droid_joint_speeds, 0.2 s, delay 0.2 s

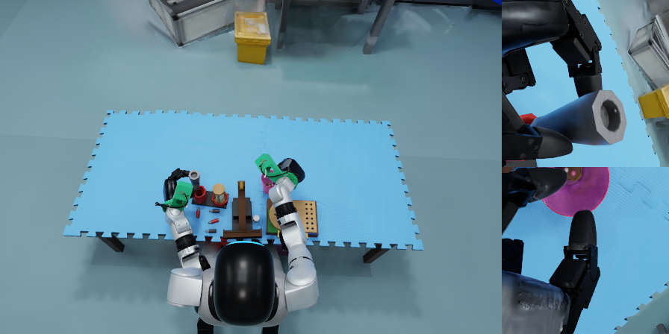R joints -49 -8 15 38 -31 57 -4, 441 -101 128, 22 45 -86, 91 -41 2, 25, tips 6 70 125, 3 104 119, -42 46 51. L joints -20 -2 32 9 32 13 -13, 393 182 154, 58 -76 -28, -81 -53 -23, 32, tips -6 -69 129, -7 -108 124, -46 -48 60. Camera -132 -2 1105, 52 -1 -85, 1 -100 2

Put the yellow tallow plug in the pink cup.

[0.00, 0.00, 0.00, 0.00, 0.00, 0.00, 0.00, 0.67, 0.000, 0.000, 0.000, 0.000, 0.000, 0.000, 0.000, 0.000, 0.000, 0.00, -0.02, 0.04, 0.17, -0.04, -0.10, 0.11, 1.00, 0.000, 0.000, 0.000, 0.000, 0.000, 0.000, 0.000, 0.000, 0.000]
